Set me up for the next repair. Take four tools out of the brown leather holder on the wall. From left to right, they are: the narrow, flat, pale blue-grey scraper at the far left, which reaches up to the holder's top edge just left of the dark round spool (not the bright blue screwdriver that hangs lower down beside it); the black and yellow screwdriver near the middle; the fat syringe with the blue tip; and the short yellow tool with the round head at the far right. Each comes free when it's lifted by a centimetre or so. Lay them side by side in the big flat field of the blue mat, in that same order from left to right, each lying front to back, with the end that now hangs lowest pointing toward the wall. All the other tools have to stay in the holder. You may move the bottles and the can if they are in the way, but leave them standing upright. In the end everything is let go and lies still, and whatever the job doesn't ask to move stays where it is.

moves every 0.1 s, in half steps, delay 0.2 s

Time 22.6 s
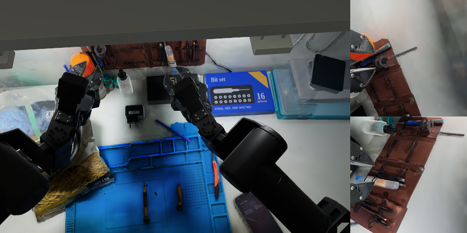C566 R499662362468537587590481540029e575647245 L445648357503529596598517492027e403618222

R505486521498508504500 L482504534506480467500
R495490505 L490504519503488478500e530534504
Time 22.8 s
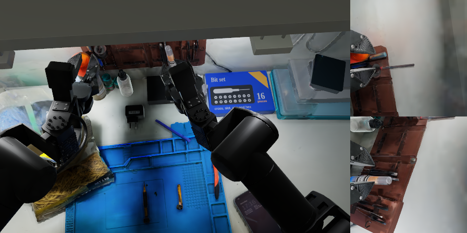C566 R499661364471538588592485536029e573646248 L442648362498526597600501502027e407623223

R500494502 L497504508501494490500
R500496502e515494512 L502504500
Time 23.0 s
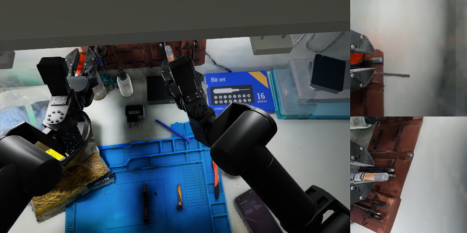C566 R498661365471538588592485536029e573646248 L441648364496525597600496505027e409626224

R500494502e515494512 L504504499
R503494504 L504502499
